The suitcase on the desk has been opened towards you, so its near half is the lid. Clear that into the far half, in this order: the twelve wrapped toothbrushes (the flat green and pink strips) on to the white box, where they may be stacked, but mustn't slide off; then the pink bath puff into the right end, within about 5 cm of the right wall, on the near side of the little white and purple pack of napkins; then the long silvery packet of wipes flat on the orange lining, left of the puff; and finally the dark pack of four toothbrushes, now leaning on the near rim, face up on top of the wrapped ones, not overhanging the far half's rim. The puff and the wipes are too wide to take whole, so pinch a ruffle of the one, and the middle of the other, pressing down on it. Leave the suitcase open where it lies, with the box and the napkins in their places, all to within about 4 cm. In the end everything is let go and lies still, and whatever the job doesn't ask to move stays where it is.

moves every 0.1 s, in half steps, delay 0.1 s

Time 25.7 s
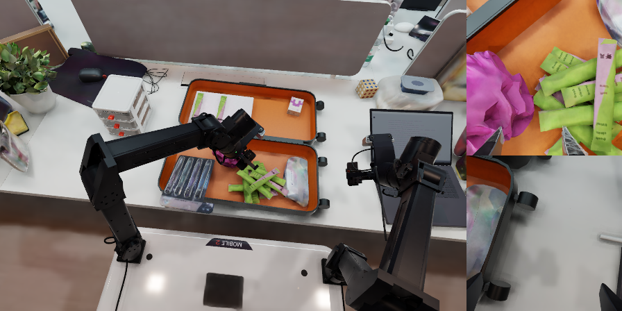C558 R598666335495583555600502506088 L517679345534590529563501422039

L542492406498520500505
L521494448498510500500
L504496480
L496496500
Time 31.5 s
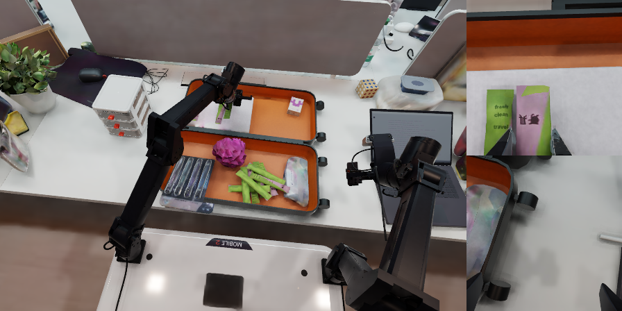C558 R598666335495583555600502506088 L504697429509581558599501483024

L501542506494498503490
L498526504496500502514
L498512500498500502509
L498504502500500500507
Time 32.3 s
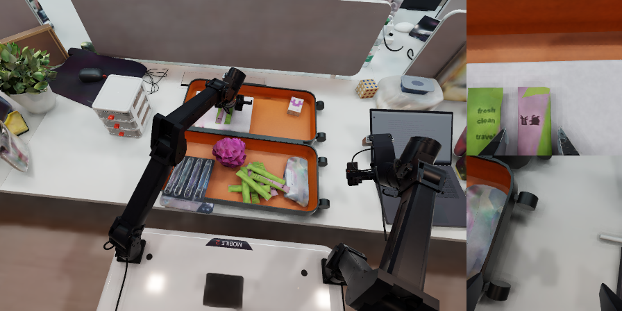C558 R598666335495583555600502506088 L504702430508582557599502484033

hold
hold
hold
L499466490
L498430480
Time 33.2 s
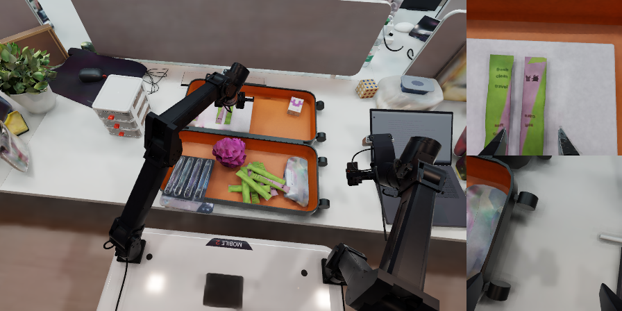C558 R598666335495583555600502506088 L506689414504584554600498495033

L529468369495458484504
L527468371497456484500
L527472369495456484500
L526474365495458484500
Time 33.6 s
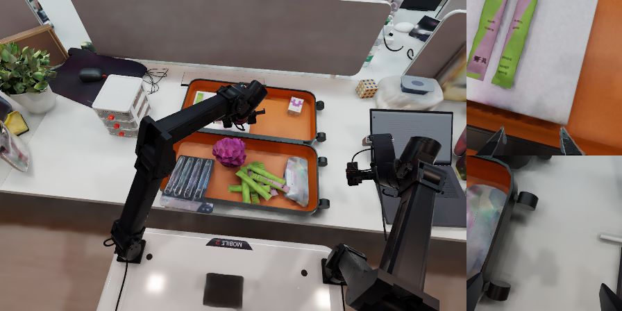C558 R598666335495583555600502506088 L513684389499586551598490519036

L524476365495456486500
L522476366495456486500
L522480366495456486505
L520480366495456486505
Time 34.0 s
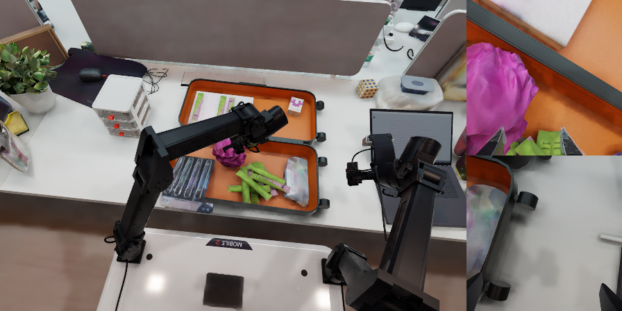C558 R598666335495583555600502506088 L519680363495589546589483542038

L520480366495456488505
L522478366495456488500
L517486380495460490500
L513494394493464493500
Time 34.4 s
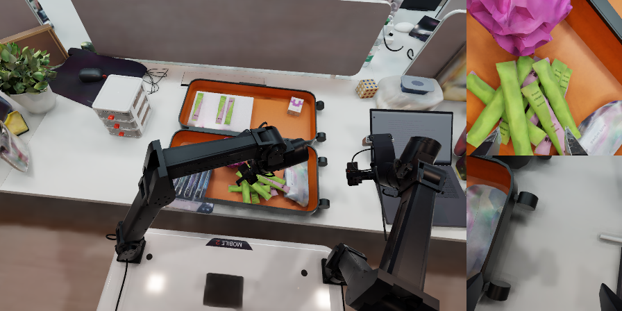C558 R598666335495583555600502506088 L525677338492591541575478563042

L503496442496476496500
L496498478498488500500
L492500499
L494500501
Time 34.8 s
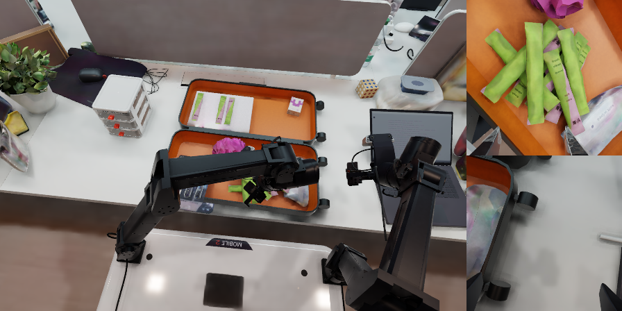C558 R598666335495583555600502506088 L525676331491592538567477571042

L496500498
L496500498
hold
hold
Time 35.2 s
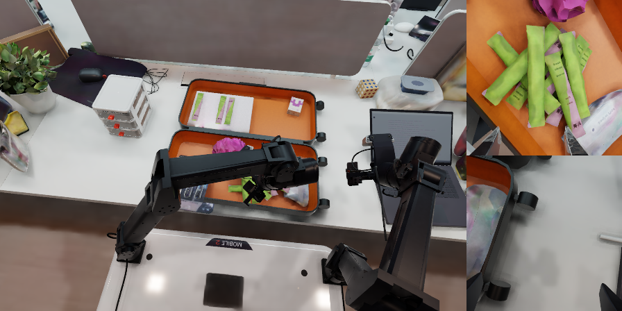C558 R598666335495583555600502506088 L525676331490592538567478571042

hold
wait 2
L496524518499500510500
L489550535496500520500
L481578554493500533500
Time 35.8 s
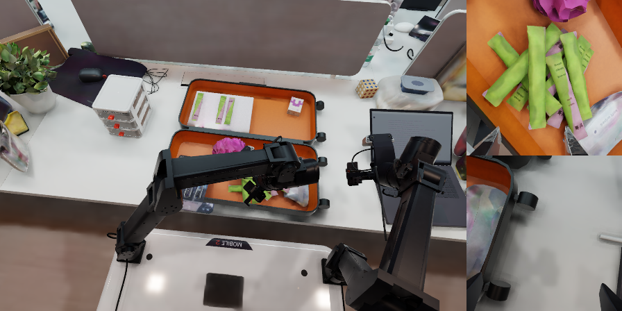C558 R598666335495583555600502506088 L525680333485592537568483571042

L475586562491500539500
L473580553493500533500
L471568537494502527500
L476550526497502514500
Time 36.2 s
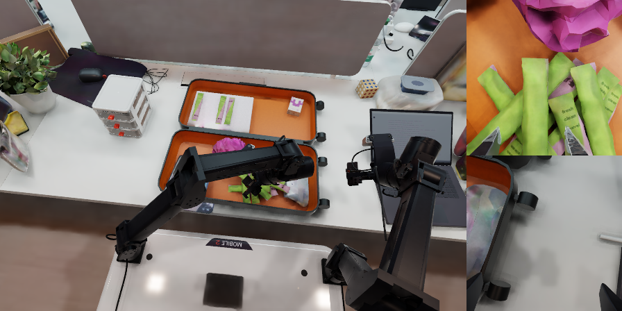C558 R598666335495583555600502506088 L520696343465588532568501573042

L480546522499502506500
L485536517
L491524517
L497506512504502496460
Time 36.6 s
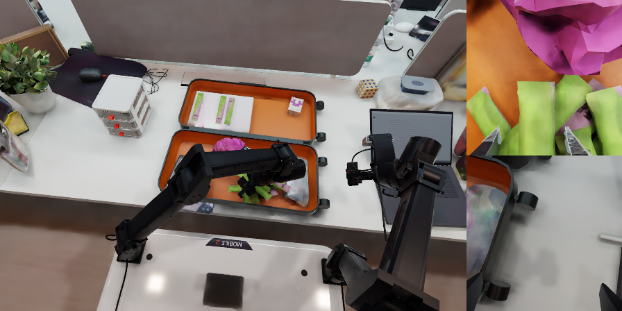C558 R598666335495583555600502506088 L516704345462587531569504573042

L501500506502502496460
L504498502500502496471
L504498500500500496475
L504498500500500496475
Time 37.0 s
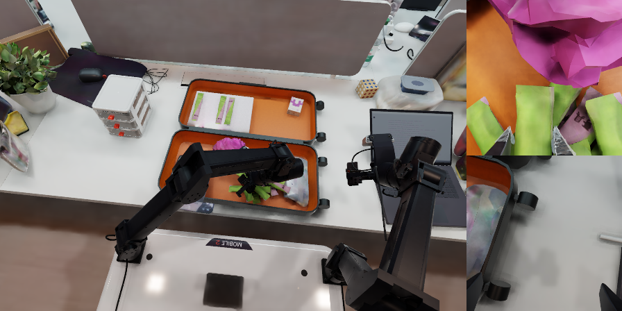C558 R598666335495583555600502506088 L516704346462587532569503572026

L504500500500500496475
L504480500
L504462500
L498436500500500498490
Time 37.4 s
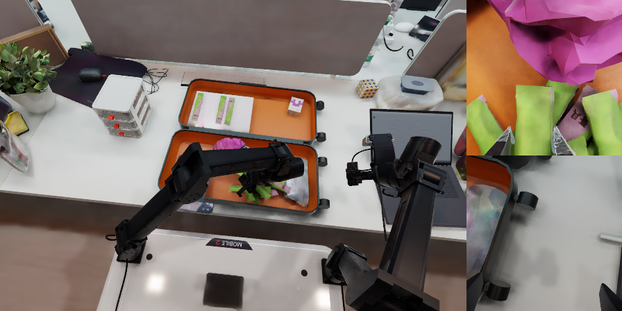C558 R598666335495583555600502506088 L517702347465588532569501572025

L492424497502500496490
L492448497
L494476497
L494498497
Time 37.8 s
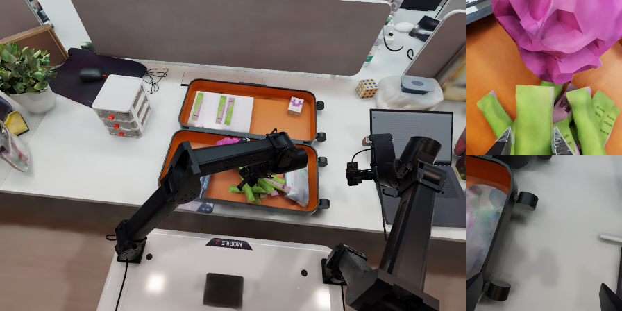C558 R598666335495583555600502506088 L517692347468589533569498572025

L496500498
L496500498
L496500498
L496500498
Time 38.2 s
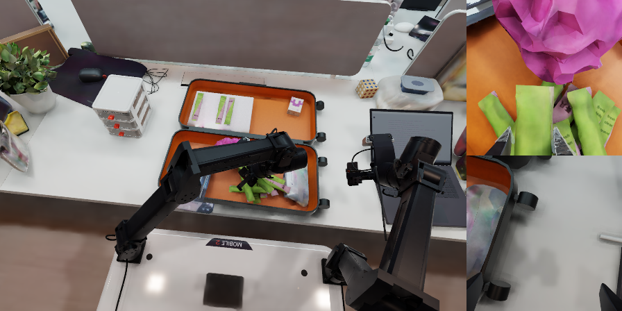C558 R598666335495583555600502506088 L517692346467588533569499572025

hold
hold
hold
hold
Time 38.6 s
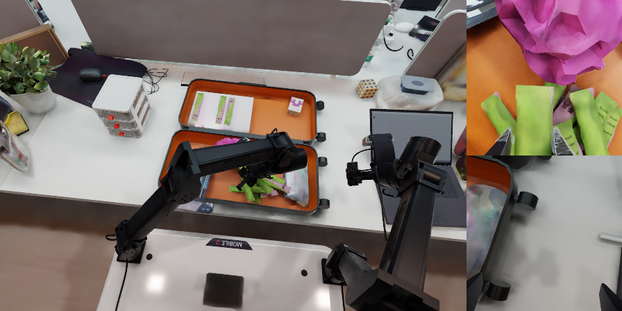C558 R598666335495583555600502506088 L517692346467588533569499572025

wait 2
L492472523500512502490
L484442546500522502490
L470436587502534502490
L456442618504540502490
L454464635504544502490
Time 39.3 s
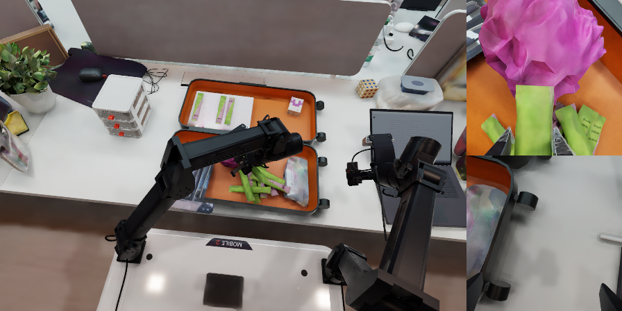C558 R598666335495583555600502506088 L512683359472588537580500560025

L458476636504544502490
L464486636504546502490
L464490636504546500490
L464496636506546497490
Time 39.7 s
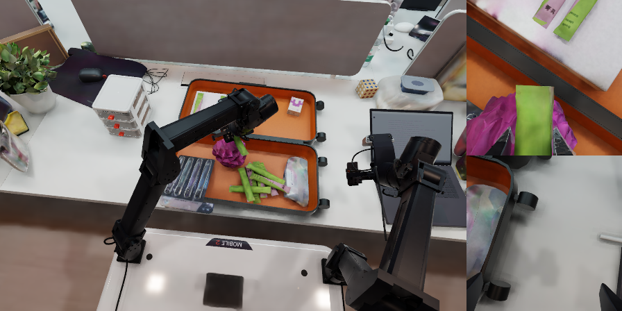C558 R598666335495583555600502506088 L501682387482588544594501535025

L466498636510546495490
L468502635514548495490
L470508637516548495490
L468520635518546496490
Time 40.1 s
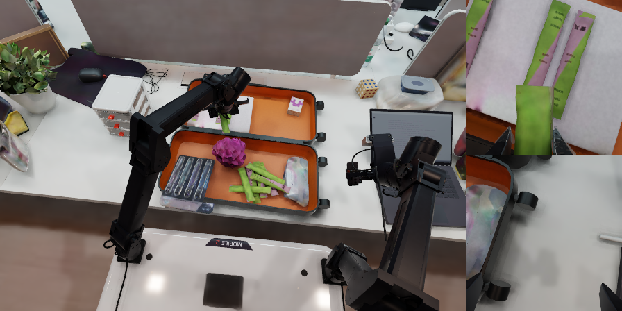C558 R598666335495583555600502506088 L493685412497586551599498510025

L470522635522546496490
L478528616532542495490
L487538598539536492490
L503544558518524498490
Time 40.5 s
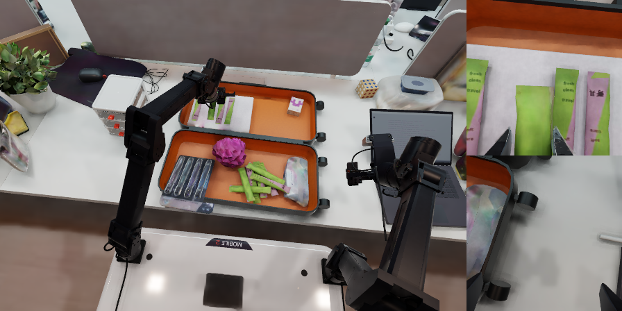C558 R598666335495583555600502506088 L486695428508580560599498490025

L511534533496512502490
L511530511479506508490
L504536498467504513490
L499522494477502510514
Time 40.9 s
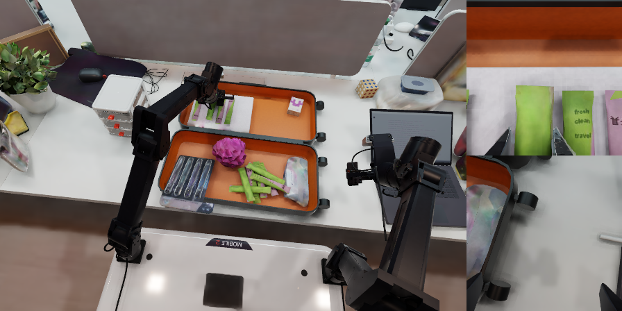C558 R598666335495583555600502506088 L487702433506586551599502485026

L497510490488502503509
L500500496496502500507
hold
hold
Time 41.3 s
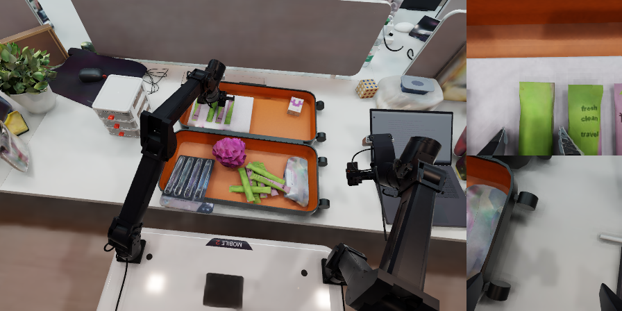C558 R598666335495583555600502506088 L487702432505588547599503485034

hold
hold
hold
hold
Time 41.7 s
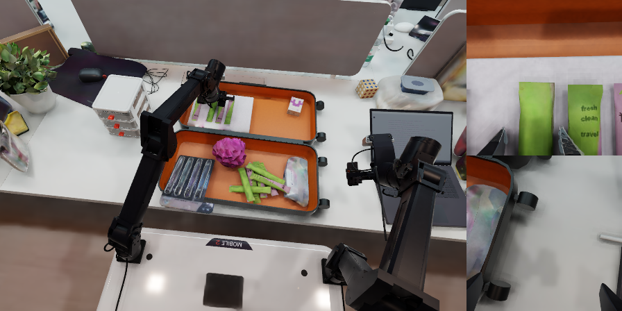C558 R598666335495583555600502506088 L487702432505588547599503484034

hold
hold
hold
hold
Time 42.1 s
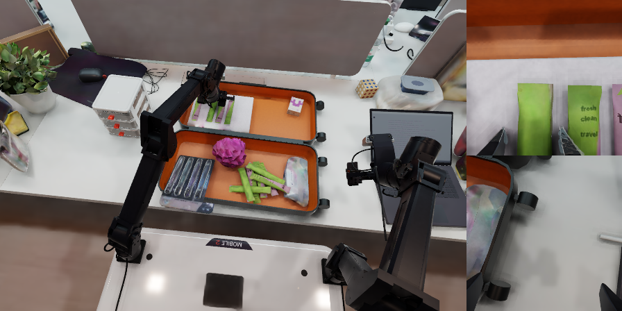C558 R598666335495583555600502506088 L487702432506588547599502484034

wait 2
L499464492
L498430482
L510420453498520502500
L524426428496540504500
L540444412496558504500
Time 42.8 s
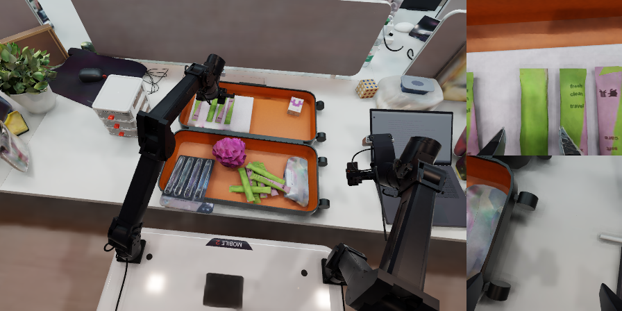C558 R598666335495583555600502506088 L489691422511590543595503469034

L550460407496566504500
L552470405496568504500
L552472403497568506500
L549474401497568506500
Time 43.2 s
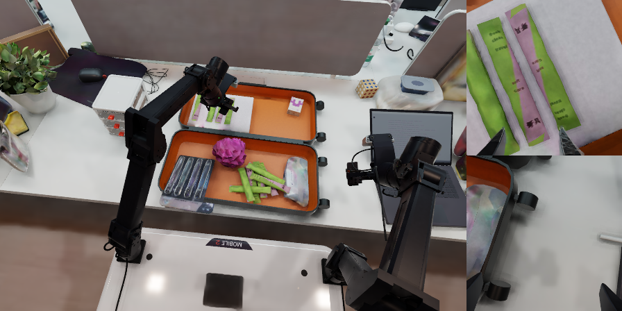C558 R598666335495583555600502506088 L497687406523592533578503437034

L547478397495570507500
L547480395494570503505
L547482393496568500505
L549482391498568498505
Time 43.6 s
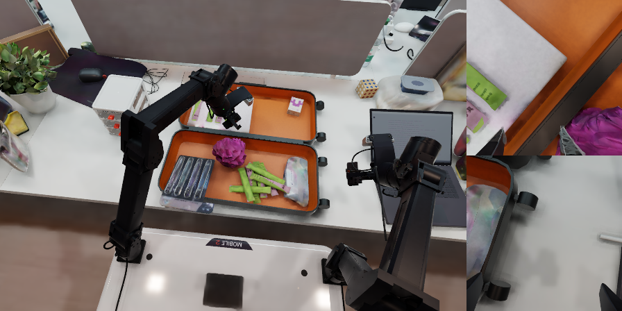C558 R598666335495583555600502506088 L506685387532593517544502410038

L551482391499570494500
L549482391499570492500
L549482391499568492500
L548484389497568492500
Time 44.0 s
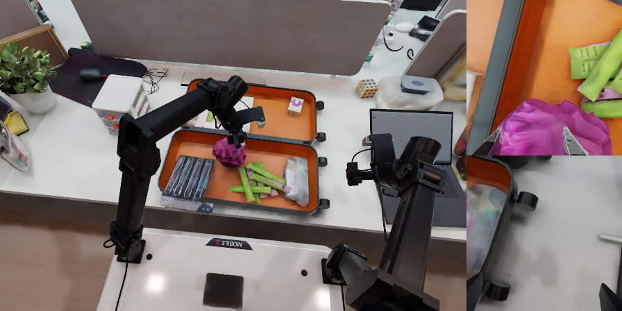C558 R598666335495583555600502506088 L515683368539592502502501400040

L548484387497570492500
L539486398497562492500
L534486411497554492500
L518488448498532496500
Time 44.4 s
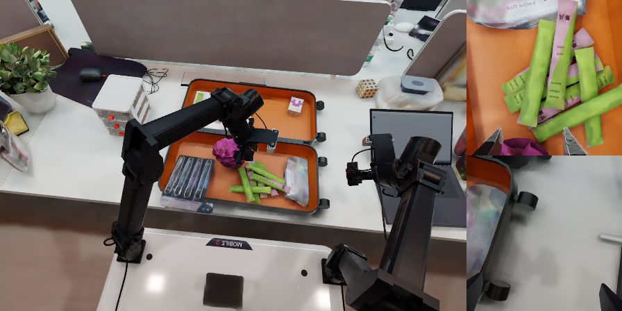C558 R598666335495583555600502506088 L524682350540590485464500407040

L506490477498514498500
L497496492
L495498494
L497498494
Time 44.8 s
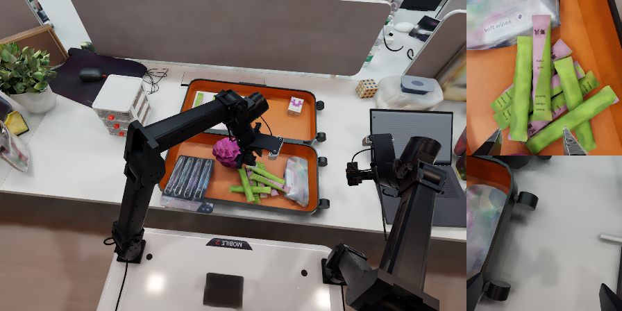C558 R598666335495583555600502506088 L525681348540590483458501409040

L497498494
L497498494
L500498496
hold
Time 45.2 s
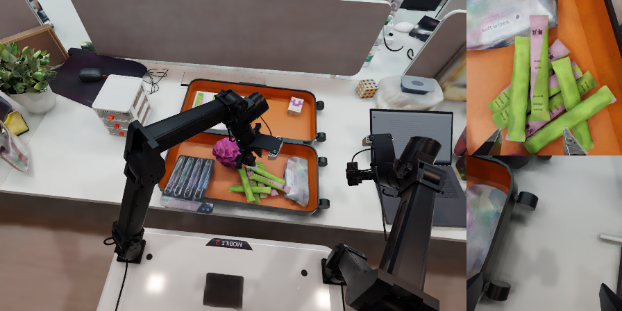C558 R598666335495583555600502506088 L524681347540590481458500409040

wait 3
L523520488499500488500
L546542476498502476500
L575562465499502464500
L593566466502502456500
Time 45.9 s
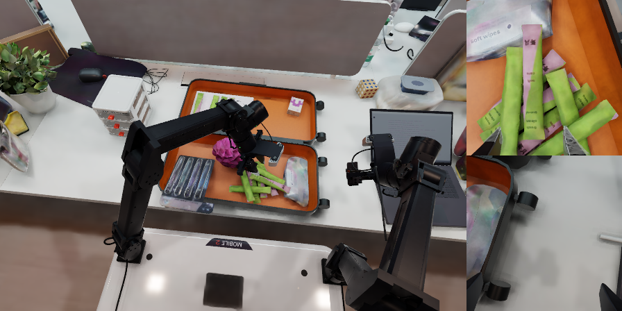C558 R598666335495583555600502506088 L530689342548585478457502410040

L592558474502500458500
L585550480503500462500
L565544490502498478500
L553540491501498490500
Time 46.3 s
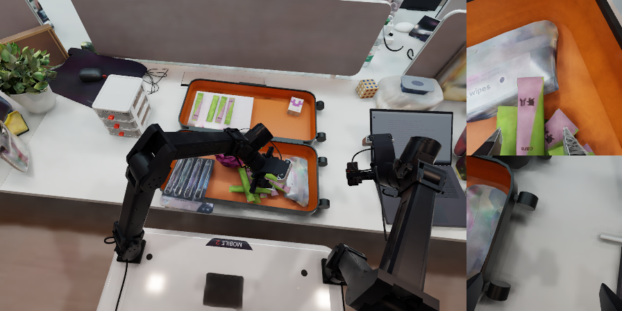C558 R598666335495583555600502506088 L544701337564574478457511410040

L540528494
L532524497
L518514504502498498460
L511506507504498498460
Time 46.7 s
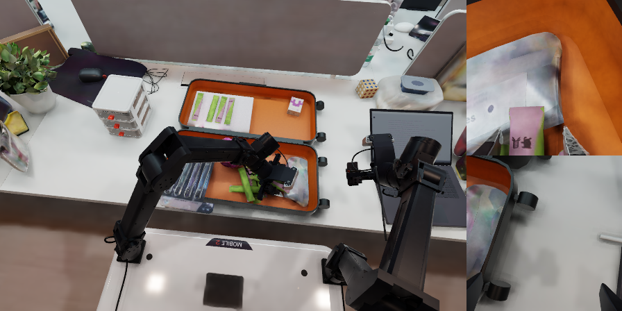C558 R598666335495583555600502506088 L549706335565572477457511410026

L507500507504498500473
L505502508504498500475
L505502506502498500475
L503504506502498500475
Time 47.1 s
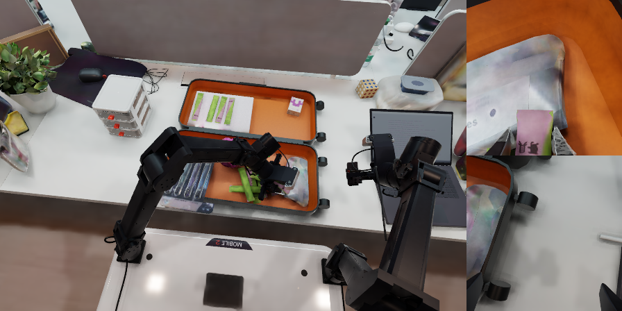C558 R598666335495583555600502506088 L549706335565572478457511410026

L502484504
L502462504
L502438502
L500420500
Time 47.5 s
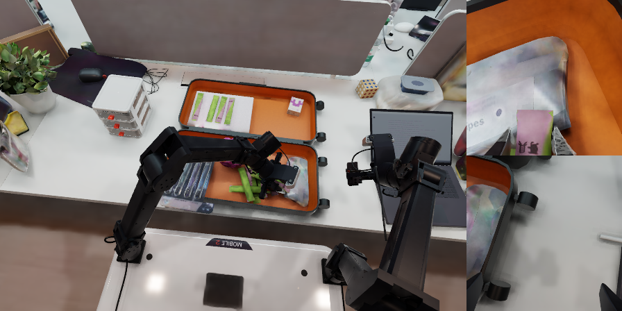C558 R598666335495583555600502506088 L550701336566572479458512410026

L498446498
L496478496
L496500496
hold
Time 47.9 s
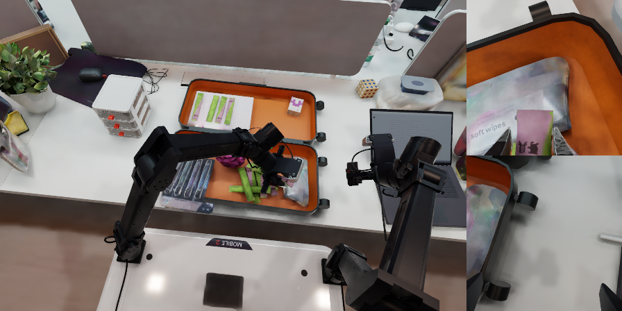C558 R598666335495583555600502506088 L550694336566572479458512410026

hold
hold
L489478529498480504490
L477460560497462506490
L462454598497444508490
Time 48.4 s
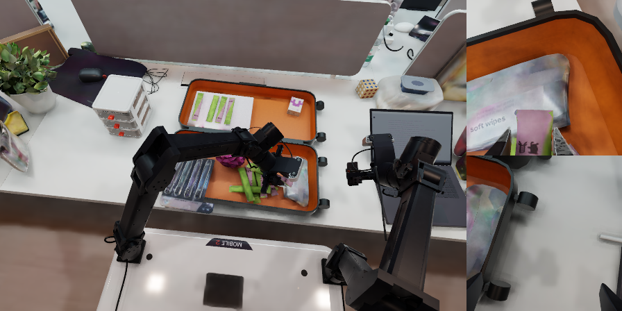C558 R598666335495583555600502506088 L548691339565574484466510406026

L454462620495434508490
L449474627493430511490
L449480627493430513490
L449484625493432513490
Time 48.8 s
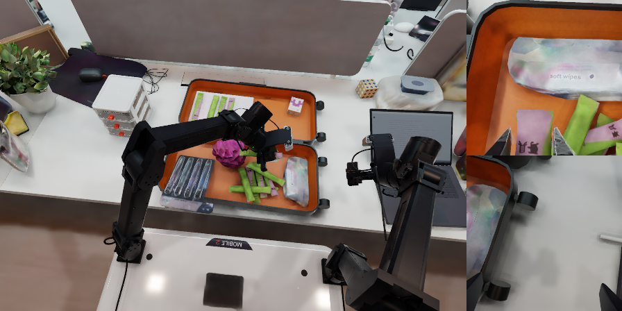C558 R598666335495583555600502506088 L540684363562578511508507401026

L447494625491432513490
L445502623493432509490
L445502623496430504490
L447502623500430498490
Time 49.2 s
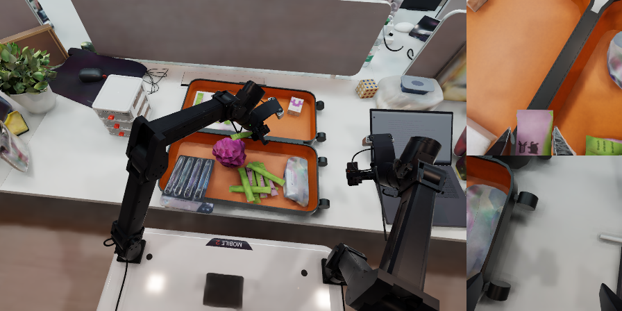C558 R598666335495583555600502506088 L529683389547581535553506415026

L447504625503430494490
L447508627505430492490
L449506629507430489490
L449512627509430489490
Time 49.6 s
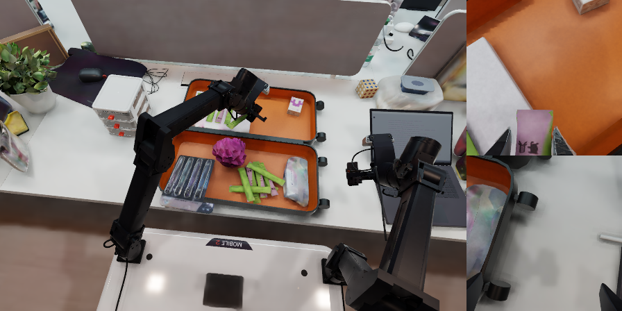C558 R598666335495583555600502506088 L520684413531578555584505446026

L447520623509430489490
L455544598507436489490
L459562576507442489490
L478568542503464494490
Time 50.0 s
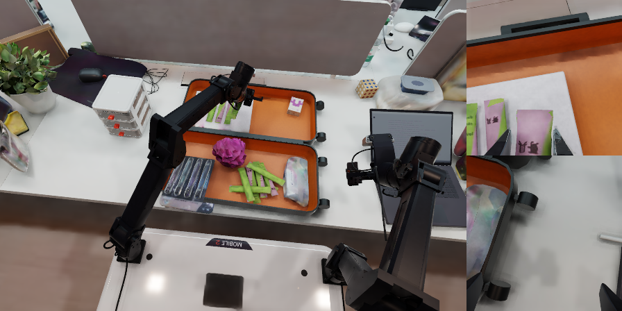C558 R598666335495583555600502506088 L513691428514575565597501477026

L490562523502484498490
L497546510498494502490
L497540508496498504490
L495524507498498504514
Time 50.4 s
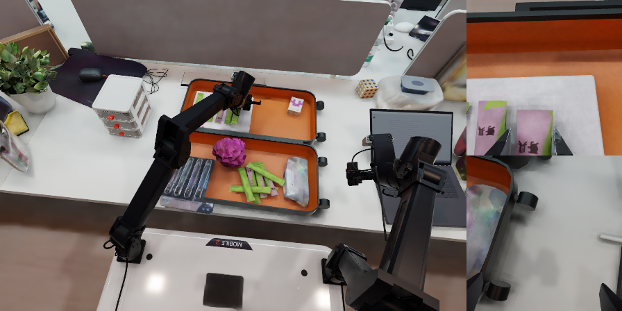C558 R598666335495583555600502506088 L513702430510576564599501483026

L494510505500498502509
L495504507502498502507
L495504507
L495504507
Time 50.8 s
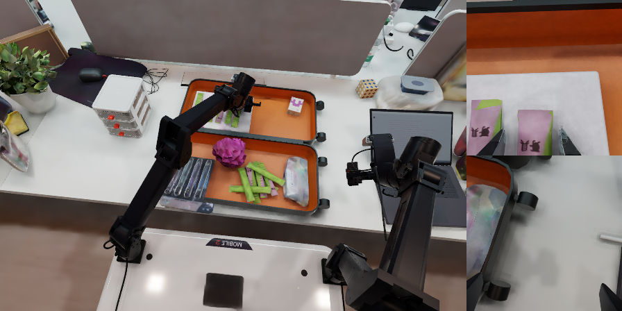C558 R598666335495583555600502506088 L513702431510576564599501483034

L495502507
L496502504
L496502502
hold
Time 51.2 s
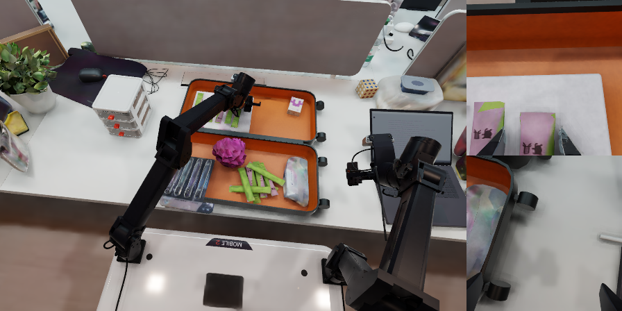C558 R598666335495583555600502506088 L512702431509576565599502484034

hold
hold
hold
L499468490
L496432482
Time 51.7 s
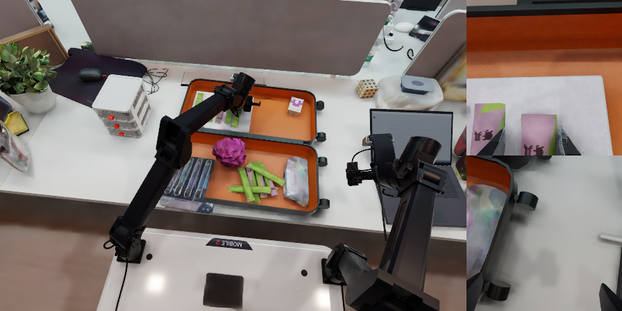C558 R598666335495583555600502506088 L512701430508576564599503484034

L501418442496496500500
L510412409496492496500
L519438378494488497500
L518462366492486497500
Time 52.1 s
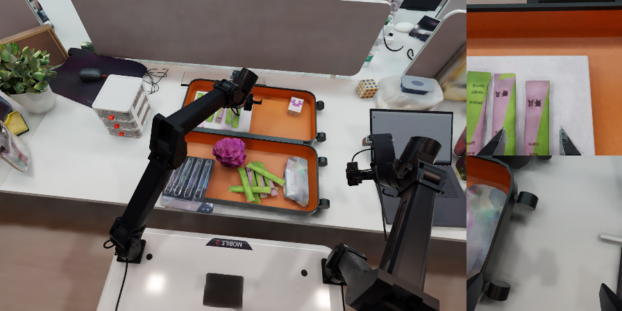C558 R598666335495583555600502506088 L513689413505579561599503489034

L514476362490484497500
L510476365490482497500
L510476365492482497505
L508480363492482497505
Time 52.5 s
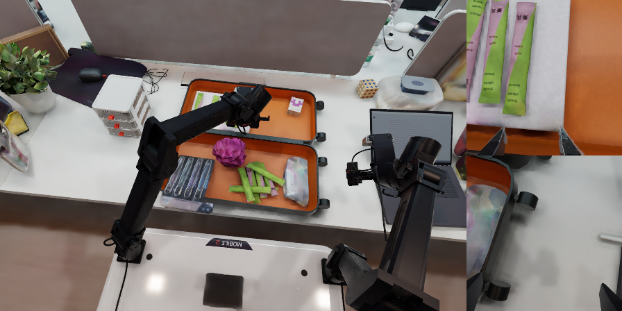C558 R598666335495583555600502506088 L516686387500583556600502498037

L508482363490482499500
L508482363490480499500
L506486361490480499500
L504486361490480499500
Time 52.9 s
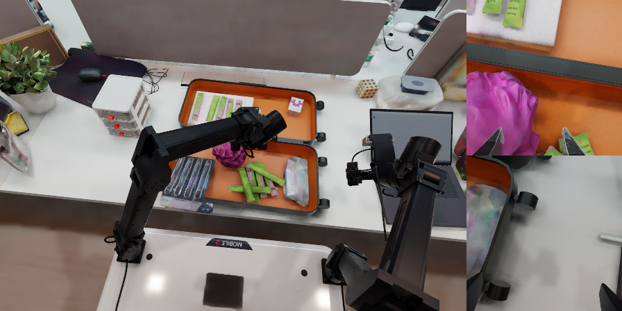C558 R598666335495583555600502506088 L518684364495586551600502506038

L502486363490480499500
L500488363490480501500
L499490378492482501505
L500490392492484501505
